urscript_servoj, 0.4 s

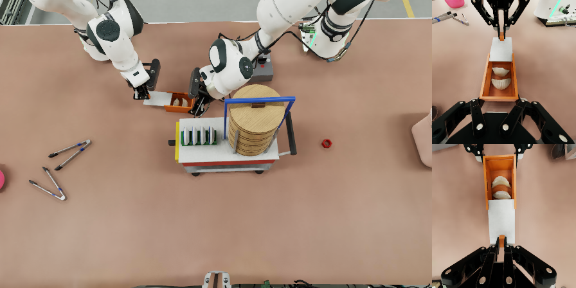R joints 49 -1 -9 -163 3 164 -46, 278 -290 59, 0 2 -100, 99 -11 0, 14. L joints -35 48 -34 -108 -73 180 117, 300 -101 14, -7 -61 -79, -99 11 0, 75. Camera 829 27 933, -35 -2 -94, 0 100 -2
servoj([0.8520, -0.0192, -0.1510, -2.8454, 0.0604, 2.8593, -0.8010]) # right
rq_move(214) # right
servoj([-0.6095, 0.8406, -0.5906, -1.8887, -1.2708, 3.1407, 2.0364]) # left
rq_move(42) # left

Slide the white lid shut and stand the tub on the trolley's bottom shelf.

servoj([0.8979, 0.0661, -0.0995, -2.7068, 0.0276, 2.8023, -0.6812]) # right
rq_move(255) # right
servoj([-0.6110, 0.8405, -0.5899, -1.8887, -1.2708, 3.1401, 2.0367]) # left
rq_move(155) # left
